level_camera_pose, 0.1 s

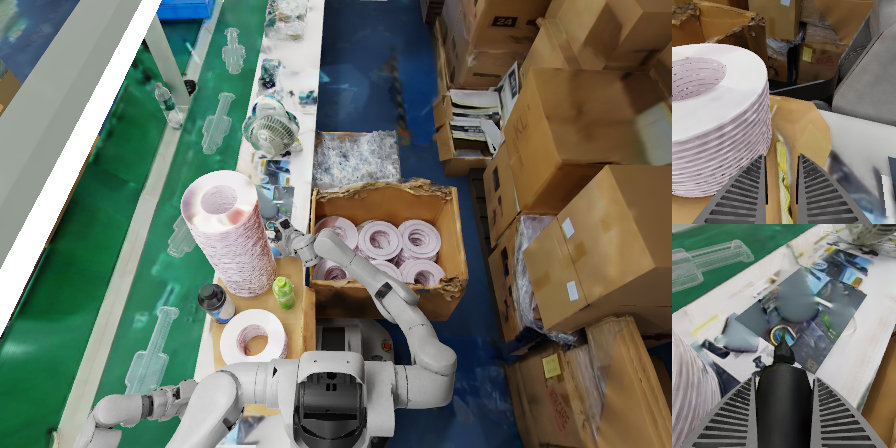R -191 1267 705, -34 76 55, 82 -3 57, 60. L -300 1241 155, 73 64 23, 30 -1 -95, 34. Camera 1321, 1 86 52, 100 -1 0
R452817426466576555582497557060 L425810289573564523530499405034

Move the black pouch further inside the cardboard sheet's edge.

R457818412459576551575496566054 L425810289573564523530499405035
